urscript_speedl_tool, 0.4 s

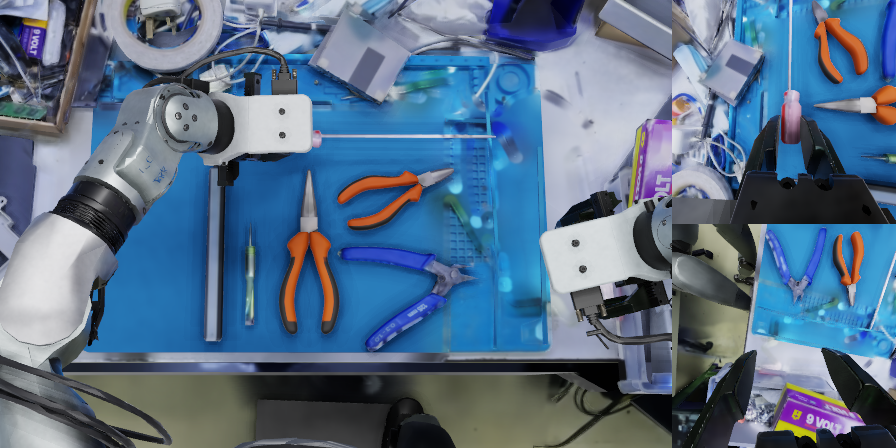R 230 734 105, -33 94 -7, -20 1 98, 67. L -31 803 243, 58 80 15, 0 19 -98, 19. Camera 847, 2 98 19, 100 -2 0

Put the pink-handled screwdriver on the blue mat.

speedl(in_tool([0.000, 0.000, 0.000, 0.00, 0.00, 0.00]), a=5) # right
rq_move(43) # right
speedl(in_tool([-0.030, 0.073, -0.061, 0.35, -0.12, -0.62]), a=5) # left
rq_move(255) # left
